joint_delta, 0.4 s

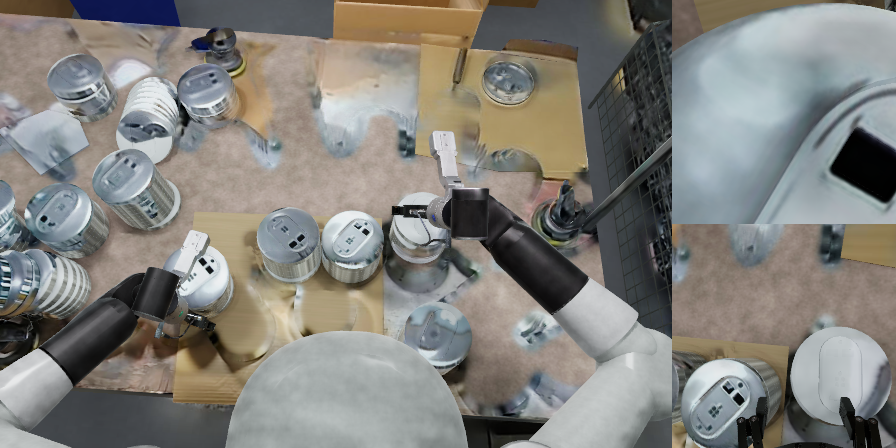R joints 65 51 -68 -95 130 41 -58, 526 -181 190, 44 16 -88, 5 -99 -16, 69. L joints -45 62 72 -100 -113 59 43, 337 295 29, 5 -3 -100, -27 -96 1, 69. Camera 61 11 1204, 39 -3 -92, -2 -100 2

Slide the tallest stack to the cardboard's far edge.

R500500500500500500500501 L439413497602483543518501
